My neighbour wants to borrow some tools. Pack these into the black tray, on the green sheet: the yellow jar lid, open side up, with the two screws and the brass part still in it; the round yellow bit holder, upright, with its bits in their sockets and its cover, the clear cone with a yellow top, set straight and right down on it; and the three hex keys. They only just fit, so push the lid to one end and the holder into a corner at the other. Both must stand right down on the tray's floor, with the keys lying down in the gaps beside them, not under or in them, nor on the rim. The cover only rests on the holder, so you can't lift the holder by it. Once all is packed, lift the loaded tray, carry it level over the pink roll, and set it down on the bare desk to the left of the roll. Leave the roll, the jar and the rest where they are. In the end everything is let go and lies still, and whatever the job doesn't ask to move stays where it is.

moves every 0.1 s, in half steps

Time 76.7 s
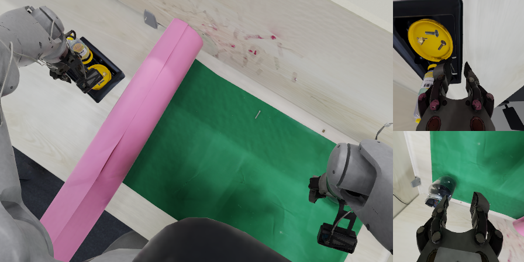C574 R573708272511599494404512527053e584597216 L407746365500600500431500427025e411625311

L497426499
L499412503
L499406503
L502404504
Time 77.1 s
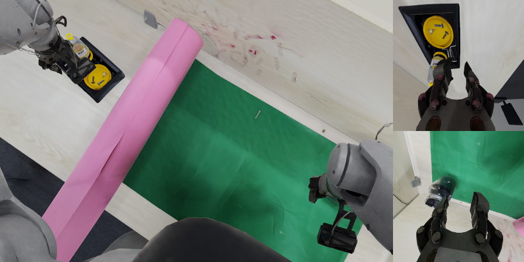C574 R573708272511599494404512527053e584597216 L406729365499600500431500427025e404612307

L504402503e455446466
L504442503e469472477
L506482504
hold
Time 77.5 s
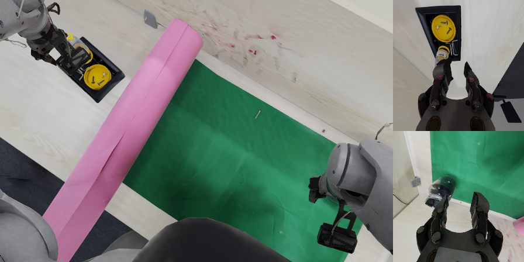C574 R573708272511599494404512527053e584597216 L407719365500600501431500427025e400607304

hold
hold
hold
hold
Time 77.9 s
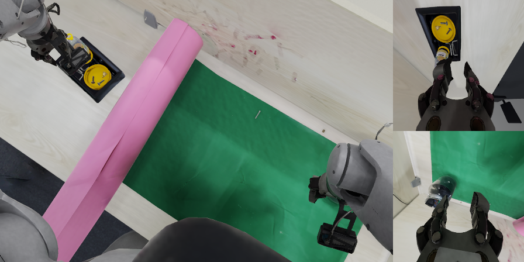C574 R573708272511599494404512527053e584597216 L407719365500600500431500427025e400607304

hold
hold
hold
hold
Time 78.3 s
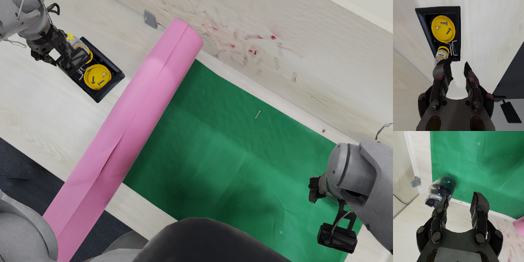C574 R573708272511599494404512527053e584597216 L407719365500600500431500427025e400607304

hold
hold
hold
hold
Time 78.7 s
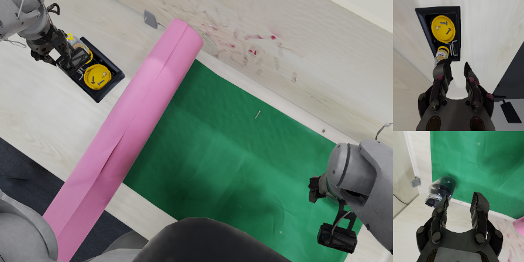C574 R573708272511599494404512527053e584597216 L407719365500600500431500427025e400607304

done
